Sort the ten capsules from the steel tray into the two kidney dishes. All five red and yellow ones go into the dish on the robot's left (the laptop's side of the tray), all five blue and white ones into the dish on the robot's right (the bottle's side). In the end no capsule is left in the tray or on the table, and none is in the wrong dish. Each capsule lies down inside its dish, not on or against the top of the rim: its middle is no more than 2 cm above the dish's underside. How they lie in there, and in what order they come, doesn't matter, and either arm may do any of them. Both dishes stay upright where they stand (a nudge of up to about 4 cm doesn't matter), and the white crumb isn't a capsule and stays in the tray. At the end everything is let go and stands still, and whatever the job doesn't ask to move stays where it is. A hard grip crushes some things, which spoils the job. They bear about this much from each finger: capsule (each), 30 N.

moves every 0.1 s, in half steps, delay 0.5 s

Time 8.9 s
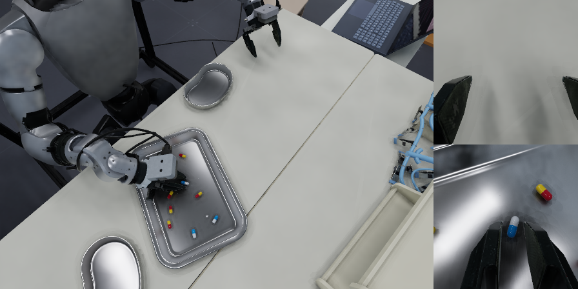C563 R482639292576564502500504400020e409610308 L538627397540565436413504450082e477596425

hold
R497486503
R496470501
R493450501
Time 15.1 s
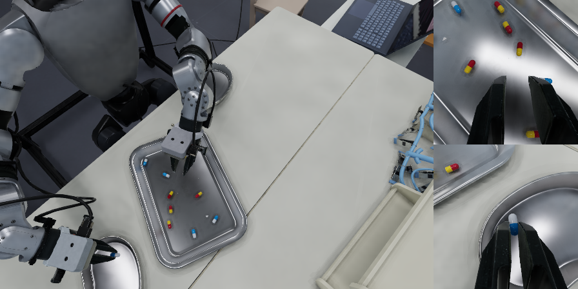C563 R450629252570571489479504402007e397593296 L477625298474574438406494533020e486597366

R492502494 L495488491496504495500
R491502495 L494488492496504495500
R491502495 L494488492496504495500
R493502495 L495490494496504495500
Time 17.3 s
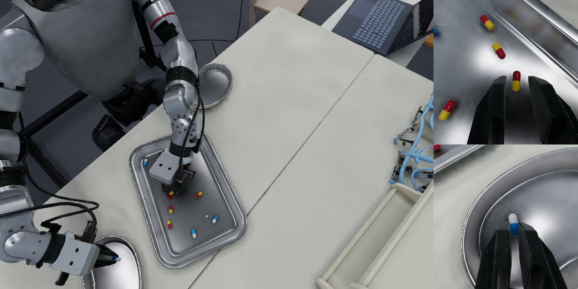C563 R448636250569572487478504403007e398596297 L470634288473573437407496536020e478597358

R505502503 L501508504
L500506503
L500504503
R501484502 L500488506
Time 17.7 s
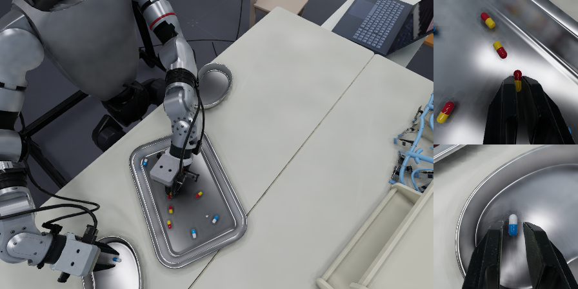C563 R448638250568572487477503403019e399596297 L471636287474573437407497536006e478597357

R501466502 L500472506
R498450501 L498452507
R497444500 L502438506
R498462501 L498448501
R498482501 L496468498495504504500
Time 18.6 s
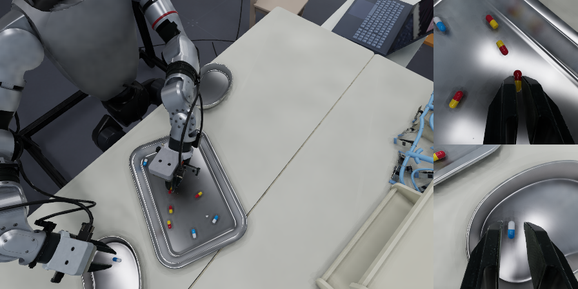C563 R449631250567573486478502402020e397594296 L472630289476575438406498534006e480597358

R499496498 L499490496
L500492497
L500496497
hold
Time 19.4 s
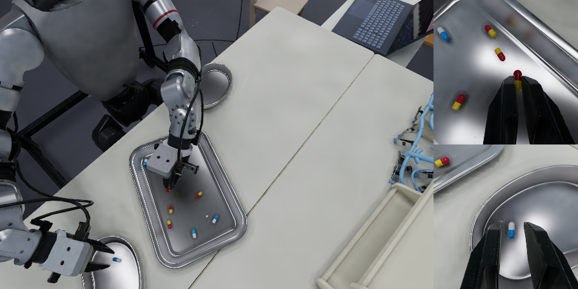C563 R448629250568572486478503403020e397593296 L471628289474573437407497536006e481596358

R516498507500504500511 L507496528
R526498512500504500506 L509496539
R531496516502504499500 L508498543
R535496517502506499500 L506498547
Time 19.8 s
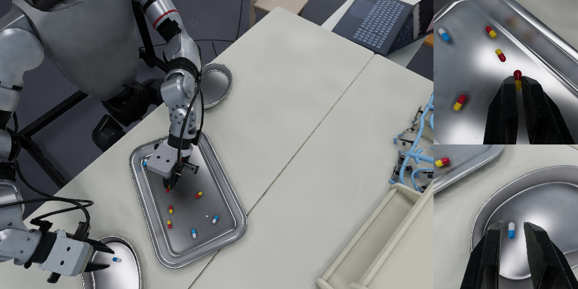C563 R449629250568572486478502403020e397593296 L471627289474573437407497536006e481596359

R537498519 L507496549
R539500519502506499500 L509496555
R539500519500506500500 L509496555
R543502524500506500500 L512498561
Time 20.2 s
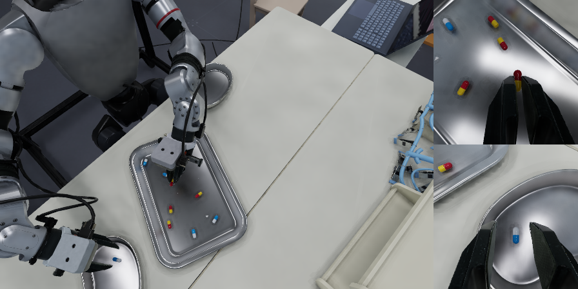C563 R451628251567572485476502403030e398593296 L473627293474573437407498535006e483598363

R546500524500506500500 L513496565
R550500526500508500500 L517496570
R552500524500508500500 L515496571
R552502527500508503500 L515496574
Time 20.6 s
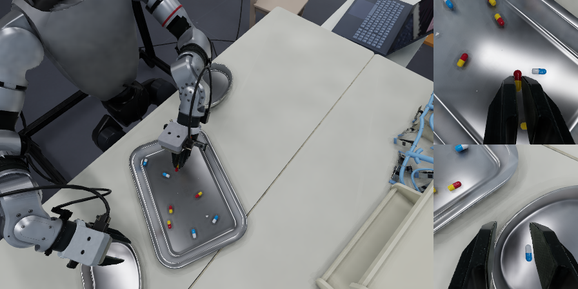C563 R457628254567572483472503404030e401595296 L476626302474573437407498536006e487600370

R550502526500508503500 L516496575
R550502526498508501500 L516496572
R551504523497508503500 L518496571
R551502523497508503500 L518496571497498503500
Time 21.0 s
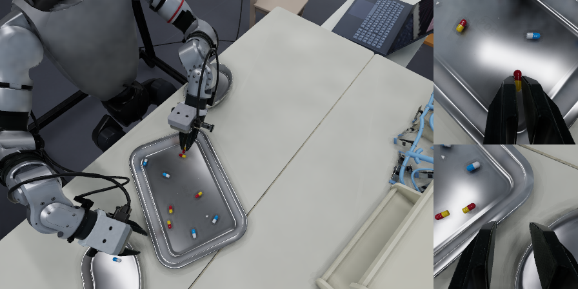C563 R465627258567571480467503405030e406598297 L479626314474574437407497536006e490602381

R551500520497508503500 L521496571
R549504521498508501500 L522496570
R549504521498508501500 L522496570
R546504521498508501500 L521496566
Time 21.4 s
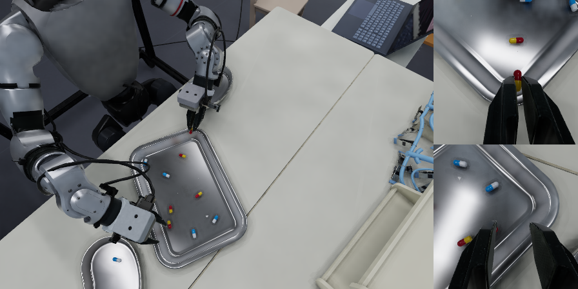C563 R474628262566572477463505407030e414600299 L483626328474574438407497536006e491601395

R545504520497506503500 L520498561
R530502514 L515498540
R529500512496502501500 L515500537
R533498514494502500500 L515502540
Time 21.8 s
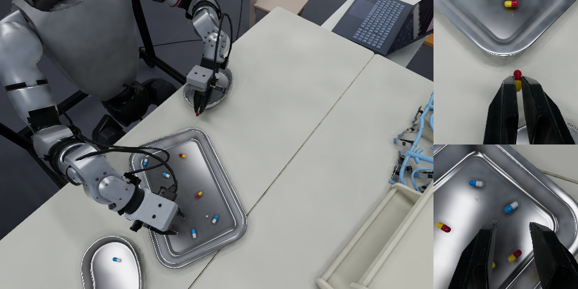C563 R482628266565572474458504409030e423602302 L486626341473573438406495535006e489599409

R538498518496502498500 L516506544
R525496511 L512502527
R522496510 L509502524
R525494511496498501500 L509506526
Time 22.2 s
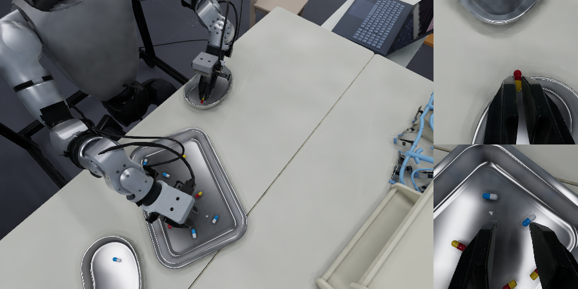C563 R488629269562572471454504411030e429602305 L489626350473572436407496535006e485595418

R527494514 L509508529
R524496514497498500500 L511506525
R523496512 L509506526
R524494514496498498500 L509506526
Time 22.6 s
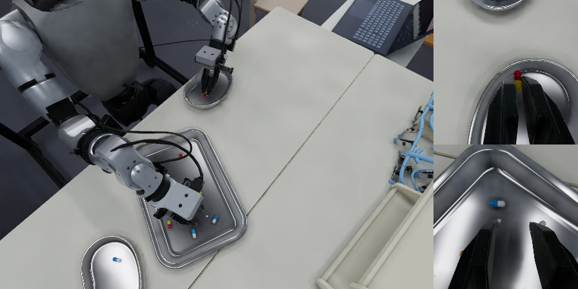C563 R491630270562572469451504413030e432602307 L491626355473572436407497536006e483594422

R524492514494498500500 L509508526
R520492512494498500500 L508506519
R518492509494496500500 L504506515
R515492508496496498500 L505506512
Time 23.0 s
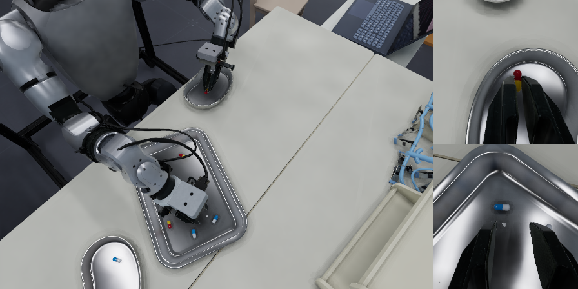C563 R493631271561573469450504413030e434602308 L492626358473571436407496536006e481593424

R516490510496494498500 L503508513
R516490510495494497500 L502508512
R516490510494494500500 L503508513
R512492505494496500500 L504506507
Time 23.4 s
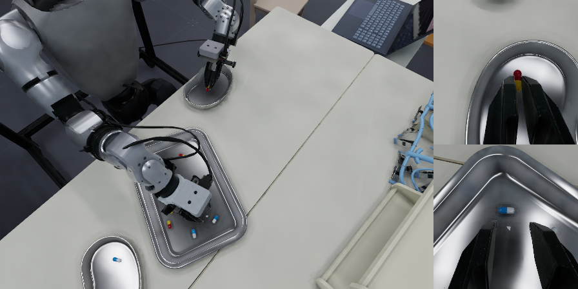C563 R494631272560573468449504414030e436601309 L492626360473571435407497536006e480592425

R508494506 L502504506
hold
hold
hold
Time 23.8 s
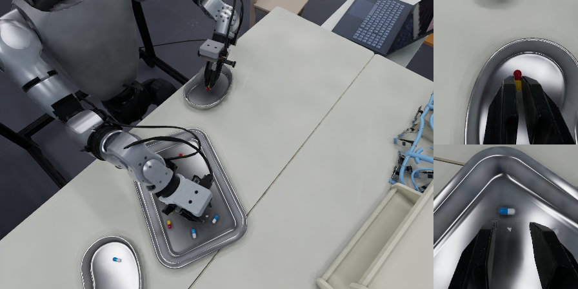C563 R495631272561573467449504414030e436601309 L492626361473572436407496535006e480592425

hold
R508526494502498499500 L504522499
R518552487 L508542501
R515546487 L507538499
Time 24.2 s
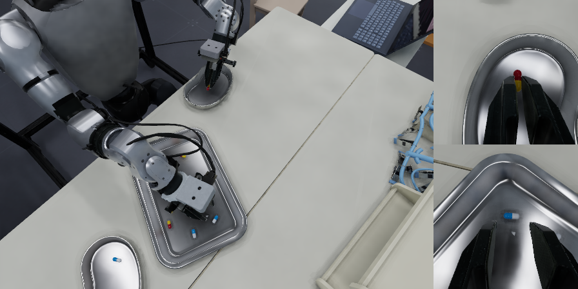C563 R496630273561572467450502413030e437601309 L493627362473572436406495535006e480592425

R511536488 L503534500
R512530493 L499534498
R510522494 L497524497
R505512496 L499512496
R500506500503500500483 L500502494500502500514
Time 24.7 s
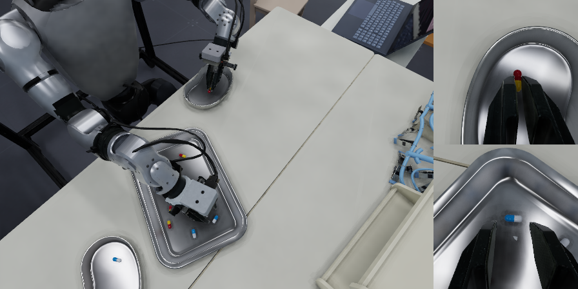C563 R498635272561572468451503413030e437601309 L494631362473572436406495534006e479593425

R497506503504500502483 L500500494500502500514
R497506503504500502490 L497500497498502501508
R497506503
R497506503
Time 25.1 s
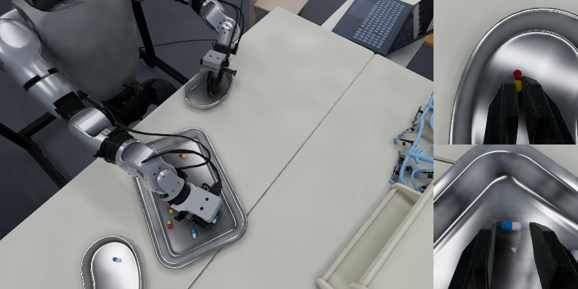C563 R500639270562571467451502413030e438600309 L494636363473573437406495535006e479596424

R496506501
R494488502501500502506 L499484498
R494472502 L499468498
R491452502 L499450498
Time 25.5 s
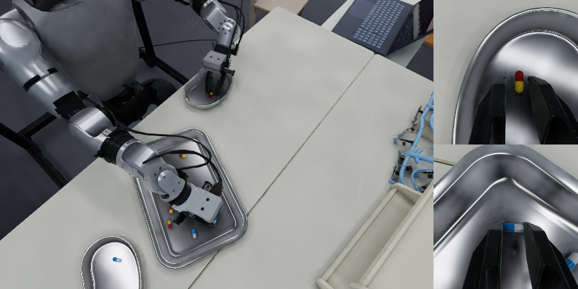C563 R500639270562571467451503413018e438599309 L494636362473573437406495535019e479596423

R496436501 L499442498
R500450500 L499460498
R502472499 L499480498
R503484495 L500494500
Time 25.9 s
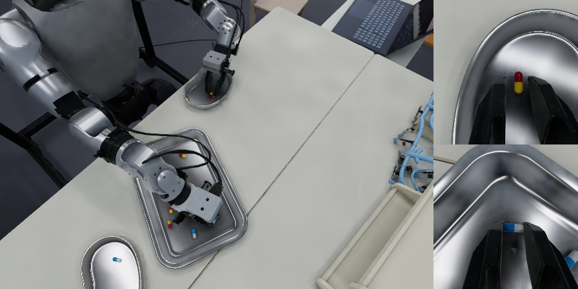C563 R500639270562572468451503413018e438599309 L494636362472572437407495535019e479596423

R505484493
R506484495
R506486495
R505490496
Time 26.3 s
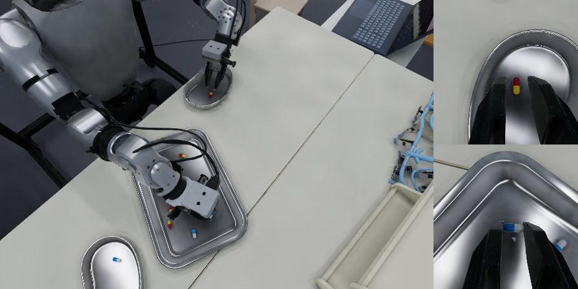C563 R498632272561573469452504413018e438599309 L494627362473573437407496536019e480592425

R505492496
R503494497
hold
hold
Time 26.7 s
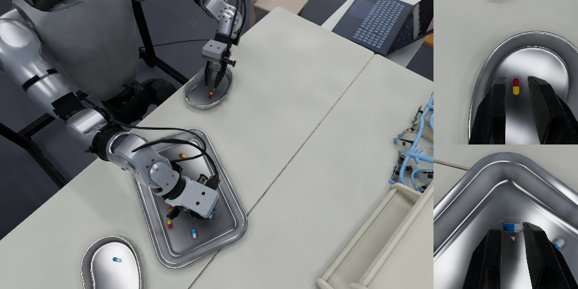C563 R498632272561573469451503413018e438599308 L494627362472572437407496536019e480592425

hold
hold
R477498485 L491496476500498500512
R454492470 L483494454500496500512
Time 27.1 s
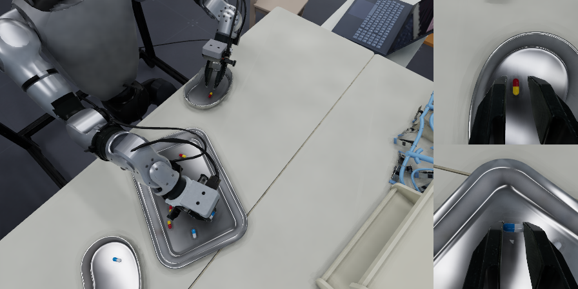C563 R498630271562572468451503413018e438599308 L494627362472572437407495535019e480592425

R438492463 L474492438500498500506
R439494468 L470498439
R440496469 L470502439503498500500
R440496469 L470504439
R439498468 L470504439503496500500
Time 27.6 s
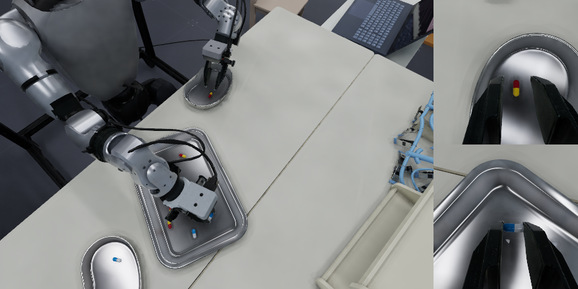C563 R496630269562571467451503413018e436599307 L494626360473572436406496535027e481592424

R438500466 L473506439
R438500463 L473508439
R439500462 L476508440503498500500
R438502460 L476510440504496499500
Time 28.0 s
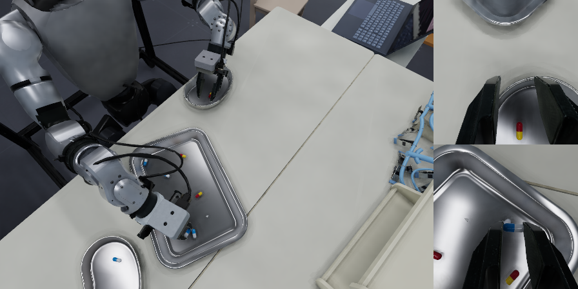C563 R484628261561571466450502413018e427600302 L490625348474572435406496533030e486596416

R435506460 L480510439503496497500
R457504473 L489508462503496495500
R461504475 L492508465503496495500
R460504474 L492504462
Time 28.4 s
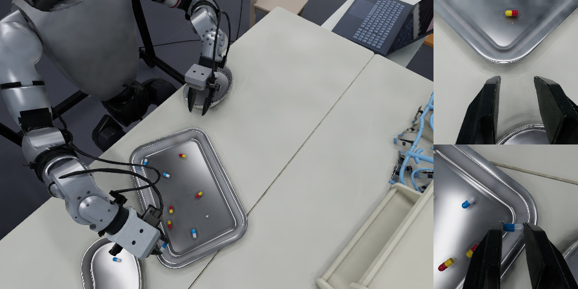C563 R473628254561572467451502413018e418599298 L484624337474572435406495532030e489601405

R452506470 L488500455
R468504480 L498502473
R470504483 L495502475
R472504482 L495500475498500494500
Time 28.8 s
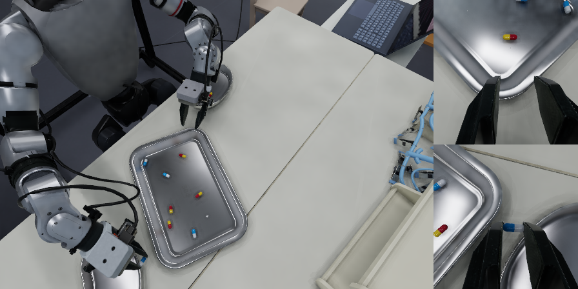C563 R465628249562572468451502413018e412597296 L481626329474572436405493531030e490604396

R469504482 L494498474496500495500
R472506482 L496498477498500494500
R472506485 L496496477498500494500
R473504483 L496496477498500494500
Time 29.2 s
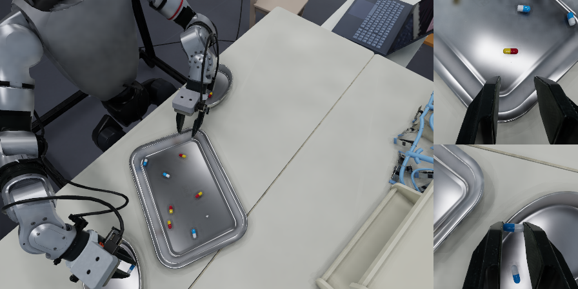C563 R459628245562572468452503412018e409596295 L479627323475573437405493529030e489605389

R474504485 L495496478498500494500
R474504485 L496496480498500494500
R480502488 L497494484498502494500
R482502491 L501494489496502495500
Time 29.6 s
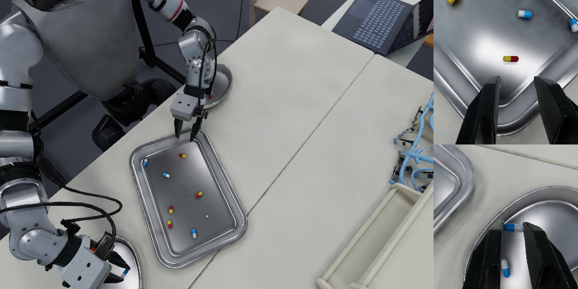C563 R456629243563571469452503412018e407595295 L478628320476573436404493529030e488605387

R485504494 L499494490496502495500
R486502493 L499492490496502495500
R486502493 L501494492498502494500
R486502493 L498492491496502495500
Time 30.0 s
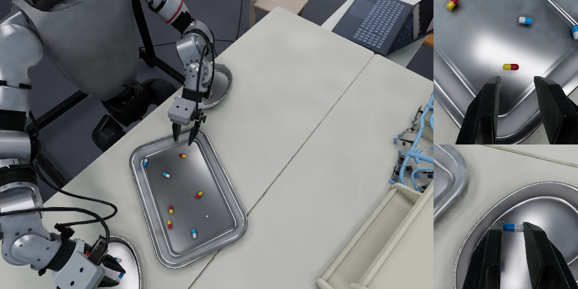C563 R454629242563571469452504412018e407594295 L477628318476573436404493528030e488606384

R491502495 L498494494
R492500496 L499496496
R496500498 L499496496
hold
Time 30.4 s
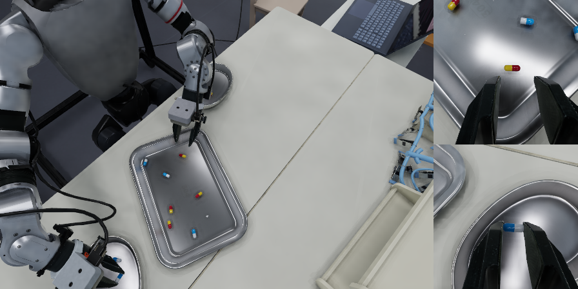C563 R454629242563571469452504412018e406594295 L477628318476573436404493528030e488606384

hold
hold
hold
R500522500498500501500 L499524493
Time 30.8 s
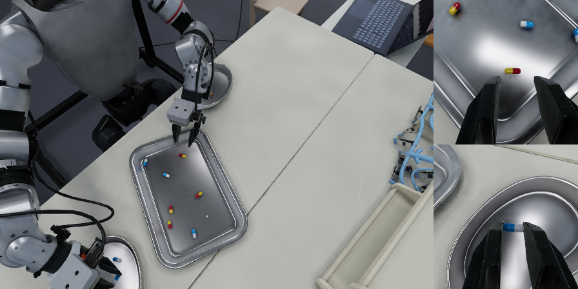C563 R452629241562571468451504413018e406594295 L477628317477573436404495528030e488606384

R500544500 L500548484
R500552500 L499556483
R500548500 L497552487
R502530499 L496530493
R501516502 L497516497
R504506502500500500514 L498506501502500499482
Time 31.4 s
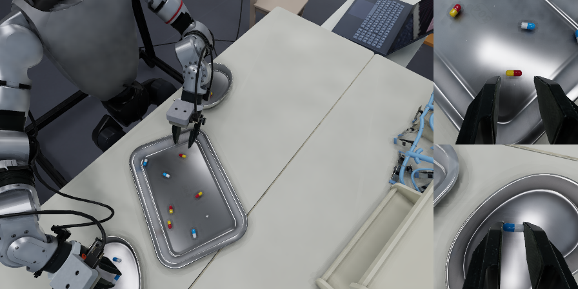C563 R452631241562572468451504413018e406595295 L477629316477573435404496529030e487606383

R508502504499498498514 L497506503502500499482
R507502505499498498509 L497504503501500502490
R505502503 L497504503501500502495
R505500503 L497504503501500502495
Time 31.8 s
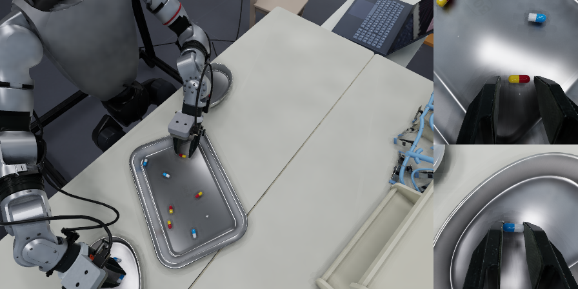C563 R452638241562572468450504413018e407597296 L477636313478573435404496529030e485608383

L498504501501500502495
R501484502 L498486504501500502505
R500468500 L500470506
R498454501 L501450507
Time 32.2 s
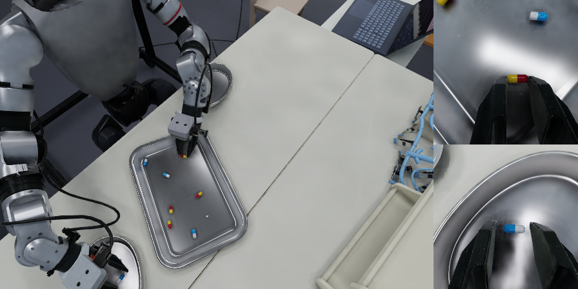C563 R452638241562572468450503413030e407597296 L477636313479573435404497529018e485608383

R497446500 L504436507
R501460502 L502456506
R500480500 L500476503
R500492500 L500490500
